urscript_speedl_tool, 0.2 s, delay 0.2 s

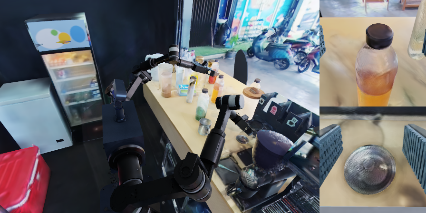R 501 665 696, 66 71 24, 34 0 -94, 51. L 389 484 1097, 88 35 33, 35 0 -94, 78. Base. Camera 753, 0 58 81, 100 0 0

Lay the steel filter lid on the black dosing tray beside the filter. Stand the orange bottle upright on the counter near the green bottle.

speedl(in_tool([-0.074, -0.010, 0.081, 0.00, -0.01, 0.00]), a=5) # right
rq_move(153) # right
speedl(in_tool([-0.035, 0.015, 0.140, 0.00, 0.01, -0.01]), a=5) # left
rq_move(66) # left
set_base([0.000, 0.000, 0.00])
